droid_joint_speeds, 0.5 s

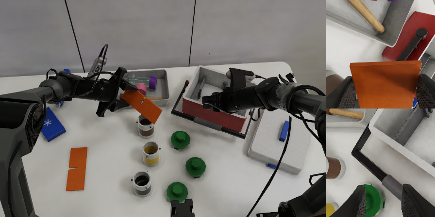R joints 9 90 -44 63 26 -46, 346 -168 144, 46 47 -75, 15 -88 -46, 30. L joints -12 115 -70 -72 39 9, 424 73 125, 29 -70 -65, 41 -52 75, 52. Camera -211 34 919, 58 -6 -81, -10 -99 0

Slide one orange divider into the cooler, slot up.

[0.09, 0.33, -0.46, -0.05, 0.42, -0.04, 0.70, 0.01, 0.00, 0.01, -0.01, 0.00, 0.01, 0.89]
